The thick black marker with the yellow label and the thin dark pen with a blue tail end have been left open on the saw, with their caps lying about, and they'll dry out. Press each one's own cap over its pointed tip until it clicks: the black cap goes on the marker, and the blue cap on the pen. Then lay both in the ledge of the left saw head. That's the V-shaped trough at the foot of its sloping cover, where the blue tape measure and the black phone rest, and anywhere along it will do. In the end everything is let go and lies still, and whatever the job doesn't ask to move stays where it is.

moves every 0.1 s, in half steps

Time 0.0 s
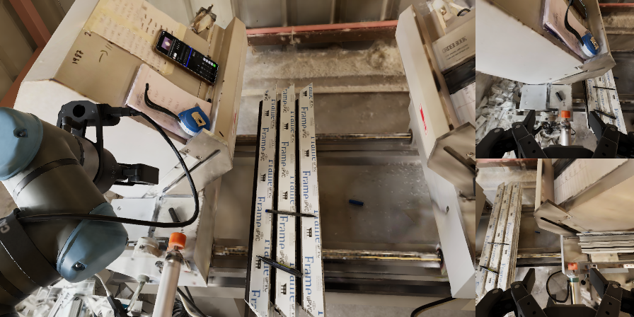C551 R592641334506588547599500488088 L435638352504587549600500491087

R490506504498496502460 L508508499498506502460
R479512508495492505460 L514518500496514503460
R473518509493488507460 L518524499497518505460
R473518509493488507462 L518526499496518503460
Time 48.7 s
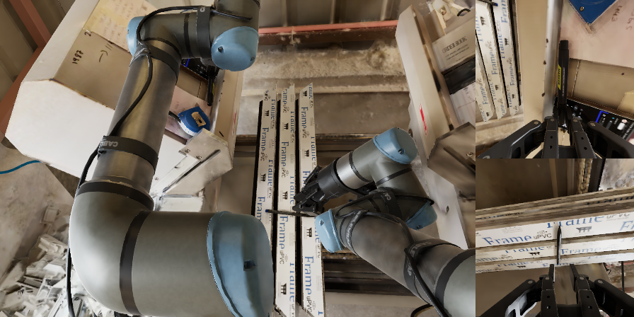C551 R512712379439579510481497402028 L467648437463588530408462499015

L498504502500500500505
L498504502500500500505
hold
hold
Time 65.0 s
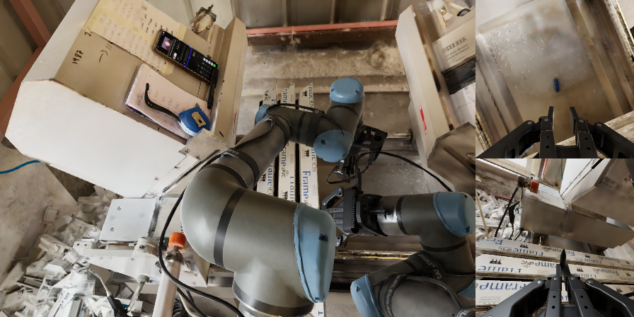C551 R518697361424554536514460591007 L552734412511599493451499413030

R504496497517490495493 L509526494498494498500
R504494497517490495493 L512526496499492496500
R505494495521486492493 L513534494497492496500
R504496497515490493493 L509528494497494496500
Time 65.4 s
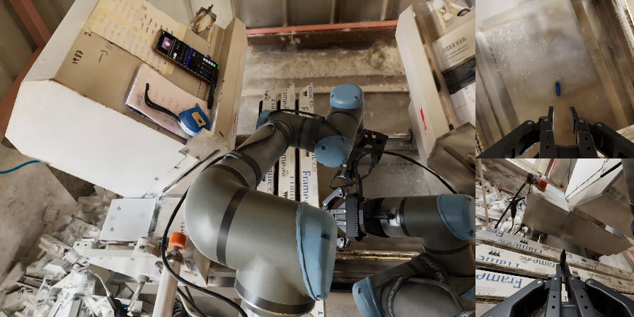C551 R518696361424553537506450586007 L553738411513599493455499411030

R504496497515490493493 L507526495498496498500
R504496497515490495493 L510524496499494496500
R504496497515490493493 L510528496497494496500
R504496497513492496493 L507526495497494496500
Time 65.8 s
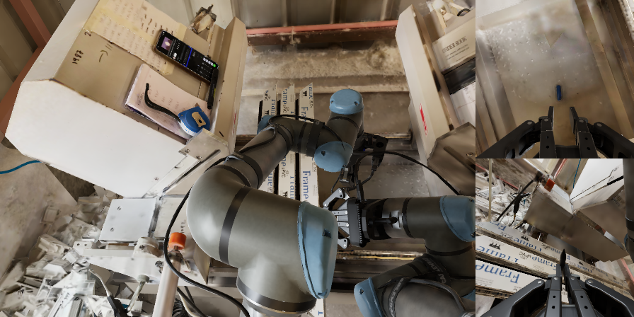C551 R519696360423553537499442581007 L555741411515599493458500409030

R502496498513492494493 L505524495
R502496498510494496493 L504514497
R502498500508496497493 L504516497498496498500
R502498500508496497493 L506516497
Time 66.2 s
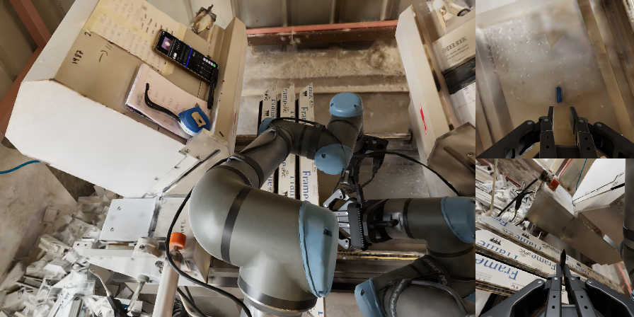C551 R519695360423552538495437577007 L556743410516598493460500408030

R502498500510494496493 L506518497
R502498498508494497493 L503518495500498498500
R502498498508494499493 L503516495
R502498498508496497493 L503516495500496498500
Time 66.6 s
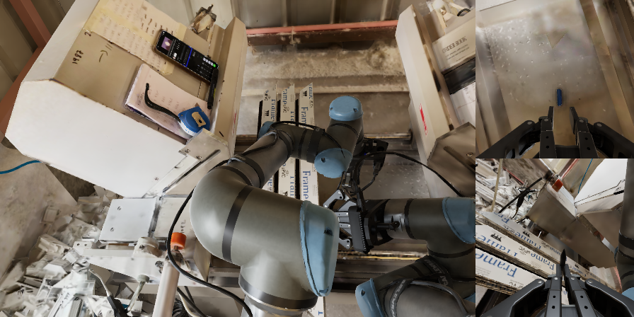C551 R519695360423552538491433574007 L557745410517598493462500408030

R502498500506496497493 L504512497
R502498500506498497493 L503514495
R502498500506496499493 L503514495498498498500
R502498500506496499493 L502512498
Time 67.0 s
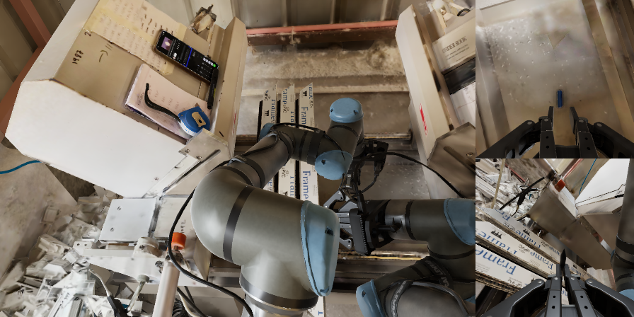C551 R520695359423551538488430571007 L558747410518598493463500407030

L502512498
L500510498
R500498500504498499493 L500510498
L500510498498498500500
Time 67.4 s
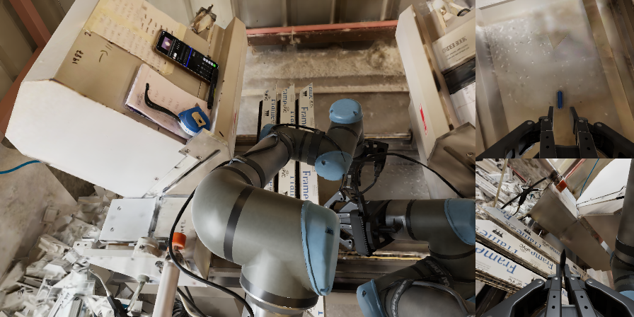C551 R520695359423551538487429570007 L558747410518598493464500407030

R500498500506498497493 L502512498
R502500500 L502512498498498498500
R502498500504498497493 L504510497
R500498498504496499493 L502510498500498498500
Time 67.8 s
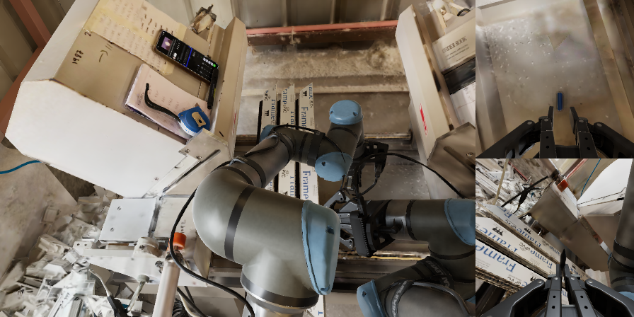C551 R520695359423552538486428568007 L559748410519598493465500407030

R500498498506496499493 L500510498
R500498500506496499493 L500512498
L500510498
L500508498
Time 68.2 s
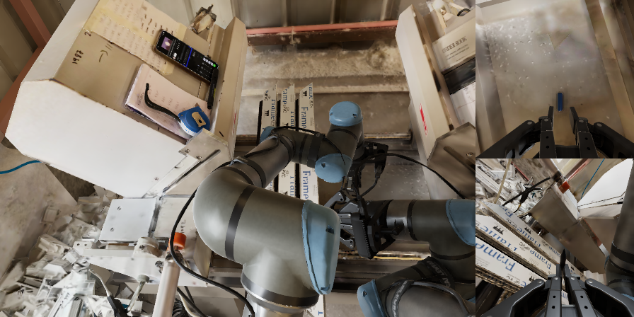C551 R520694359423551538484427566007 L559749410519598493465500406030

L500506498
L500506498
L500506498
hold
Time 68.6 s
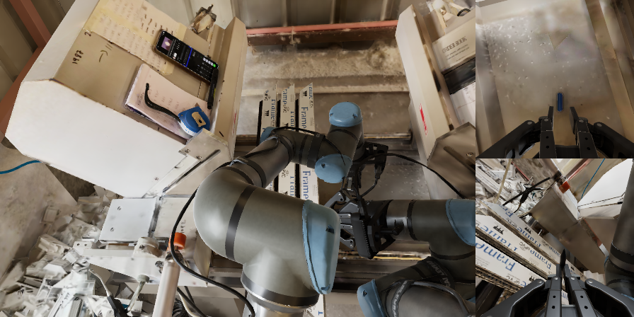C551 R520694359423551538484427566007 L559750410519598493465500406030

hold
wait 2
L500512500500498500500
L502522500
L502530500
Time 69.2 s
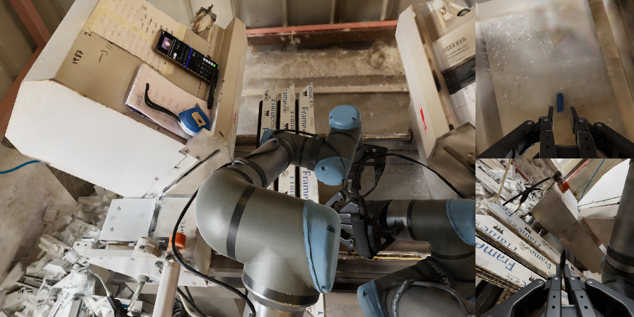C551 R520694359423551538484427566007 L559752410519598493466500406030

L502528500
L500522500
L500518500
L500518500
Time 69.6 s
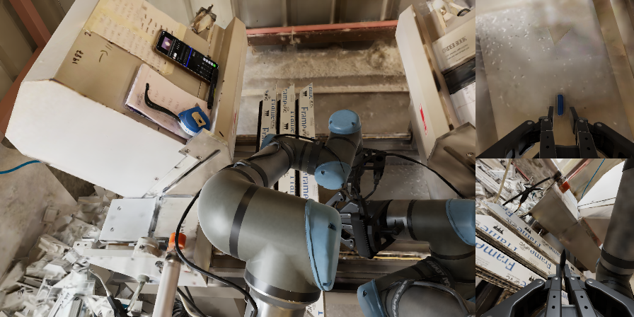C551 R520694359423551538484427566007 L559756410519598493466500406030

L502518500
L502518500
L502514500
L500514500
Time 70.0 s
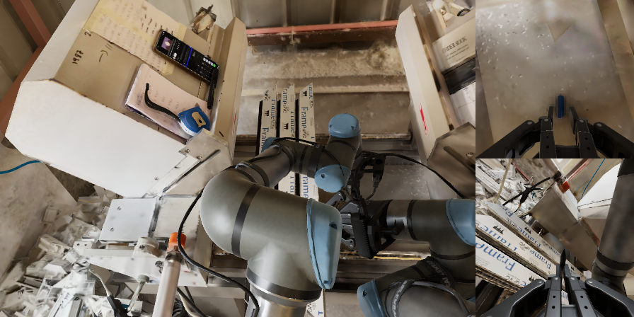C551 R520694359423551538484427566007 L559760410519598493466500406030

L500512500
L500512500
L500510500
L500506500
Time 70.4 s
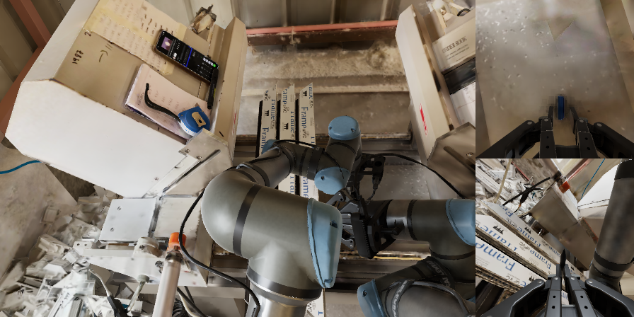C551 R520694359423551538484427566007 L559762410519598493466500406030

L500504500
L500506500
L502508500
L502506500
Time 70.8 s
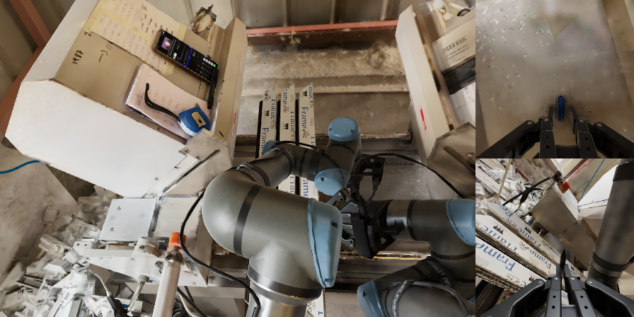C551 R520694359423551538484427566007 L559763410519598493466500406030

L500504500
L500504500
L500506500
L500506500
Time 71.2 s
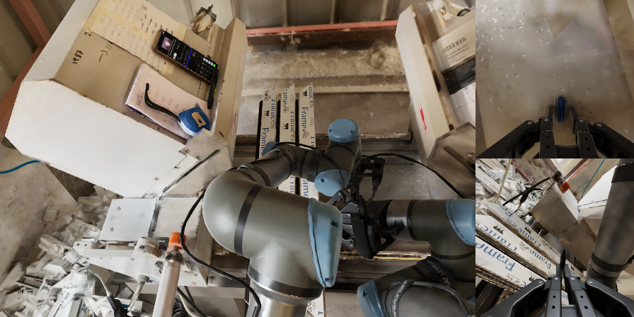C551 R520694359423551538484427566007 L559764409519598493466500406030

L500506500
L500506500
L500504500
L500504500
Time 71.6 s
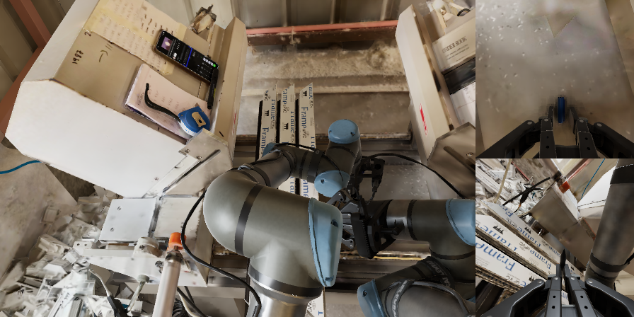C551 R520694359423551538484427566007 L559765409519598493466500406030

L500504500
L500506500
L500504500500500500470
L500502500500500500470
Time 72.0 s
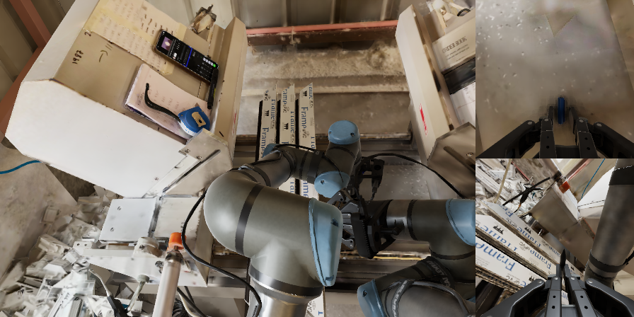C551 R520694359423551538484427566007 L559765409519598493466500406022

L500500500500500500471
L500500500500500500485
L500500500500500500488
L500500500500500500488
L500500500500500500488
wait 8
R502500500 L500488502500498500490
R502500502502500498493 L498476502
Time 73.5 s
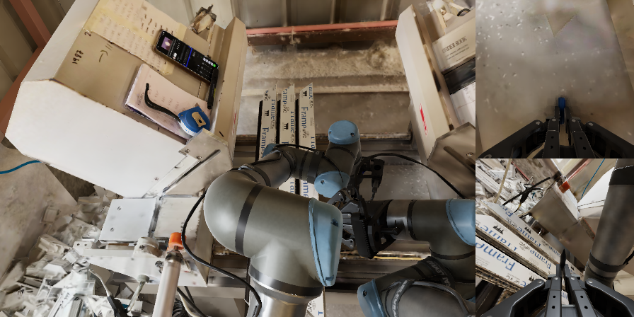C551 R520695359423551538484427566007 L559765409519598493467499406011

L498464502500496502490
R500498502 L499462504
R501498504502502500493 L495462507501494504490
R501498506 L495462507499494504490
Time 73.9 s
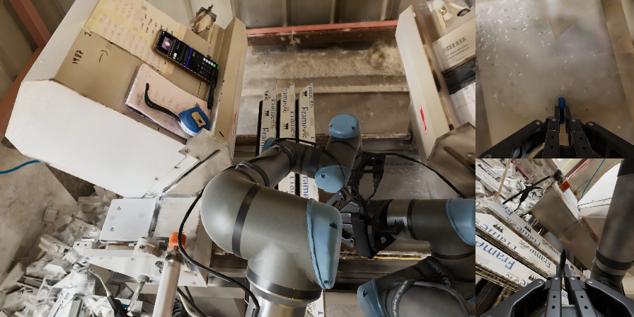C551 R520694360423551539484426565007 L558759410518598493469498405011

R501498506504504497493 L495460507499492504490
R501500504 L495462505501492504490
R501498506504502497493 L493462505501492504490
R503500508504502497493 L493464505501490504490
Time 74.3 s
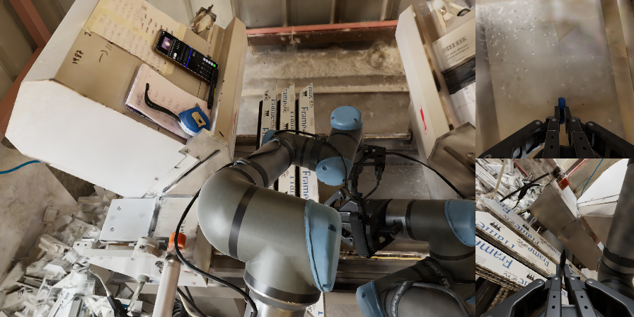C551 R520694361424551540484425565007 L557754410516598493474497404011

R504498510506502497493 L493464505499490504490
R503498508 L491462508501490506490
R503498508504502497493 L491462508501490506490
R504500510503504495493 L491464506501490506490
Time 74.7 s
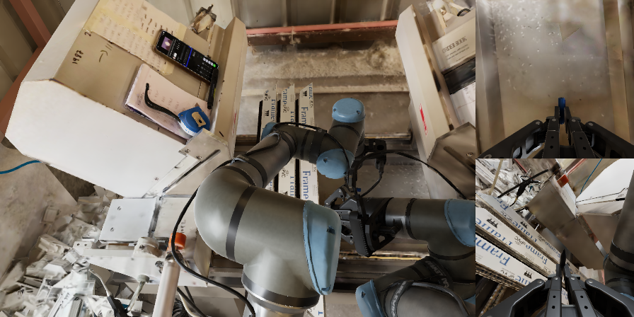C551 R521694362426551543484424563007 L555748411513599493481496402011

R504500512503504495493 L491464506499490504490
R502498510 L491464506499490504490
R502496510504502497493 L489462506501488504490
R504498510 L487462508501488506490
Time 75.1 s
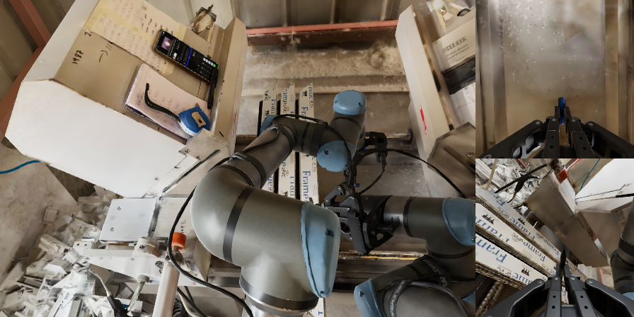C551 R521693364427552545483423562007 L553742411510599493488494401011

R504498512506502497493 L487462508501488506490
R504498510506502497493 L487466506499490506490
R504496512506504497493 L487464506501488504490
R502496512 L487464506501488504490
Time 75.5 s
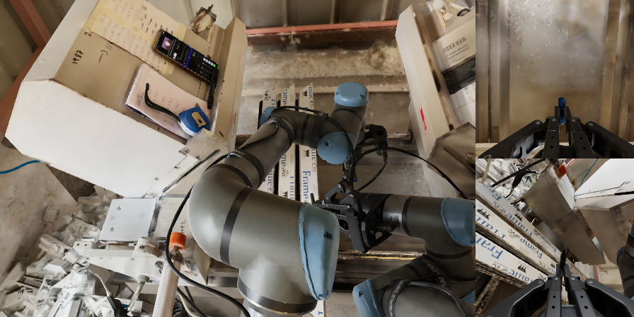C551 R522693366429552548483422560007 L551737412507600493495493400011

R502496512504502497493 L487462508501488504490
R502496512 L487464506499490504490
R504498512504502497493 L485464509499490504490
R502496514504502497493 L485464507500488502490
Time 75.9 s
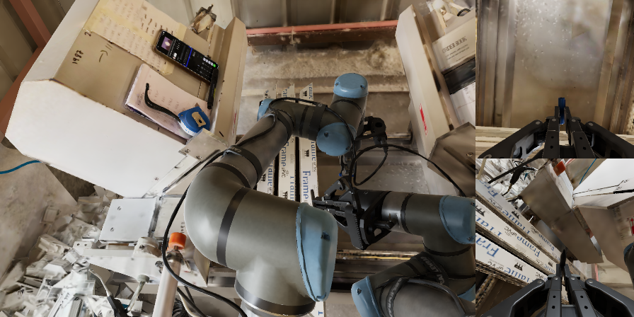C551 R522692368430551549483421558007 L549731413505600492502492400011

R502498514504504497493 L487462506500488502490
R502498514 L487464506500488502490
R502498514504502497493 L487466506499490504490
R503498516 L485464507500490502490
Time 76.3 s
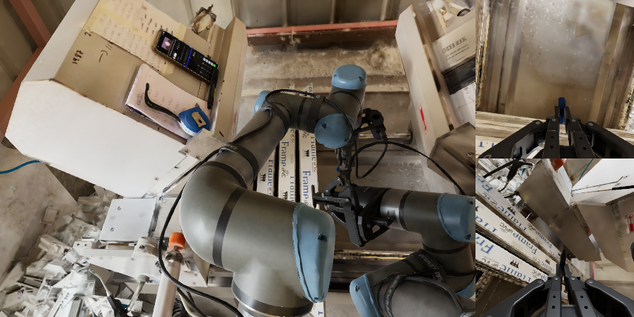C551 R522691370431551551483420557007 L547726413504600492510492401011

R502498514504502497493 L485462507500490502490
R500496514 L485464507500488502490
R503496516504502497493 L487466506498488502490
R501498516 L487464506498488500490
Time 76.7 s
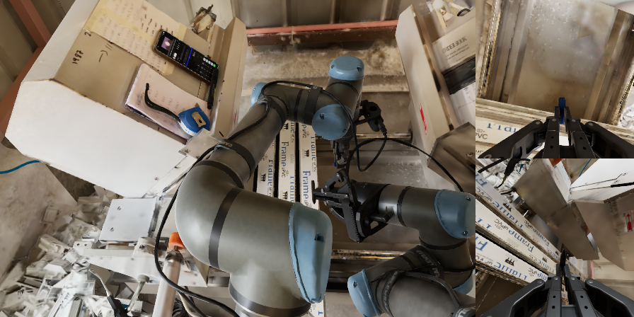C551 R522691373432551553483419556007 L544720414503600491517491402011

R503500516 L487462506498490500490
R501498516502502498493 L487464506498490500490
R503498516 L487464506498490498490
R501498518 L485464507498490498490
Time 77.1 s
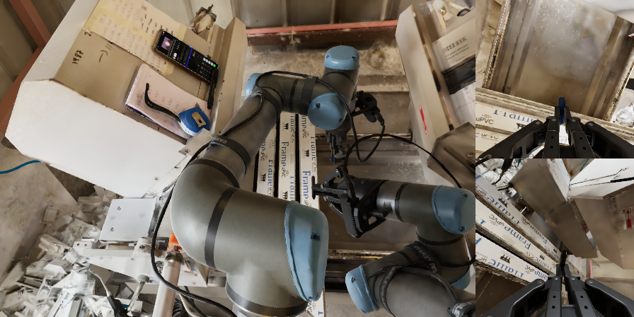C551 R523690376433551554482419555007 L542715415504599490523489403011

R501498518502500498493 L487462506498490498490
R501498518 L487464506498490498490
R501498518504502497493 L487464506498490498490
R501498520 L487464504497490496490
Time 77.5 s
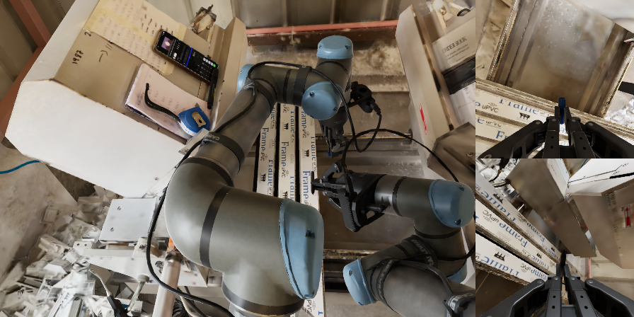C551 R523690379434551555482418554007 L540710415506599488529487405011

R501498520 L487464506497490496490
R501498518 L487464506497490496490
R501498518502500498493 L487464506497490496490
R501498520 L487464504497490496490
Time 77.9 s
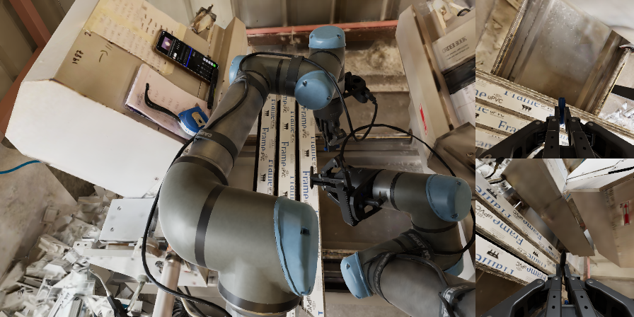C551 R522689382434551555481418554007 L537704416509599486534484408011

R502498522 L487464504497490496490
R502498522502502500493 L487464506497490496490
R502496522 L487464506497490494490
R502496522504502497493 L485464507497488494490
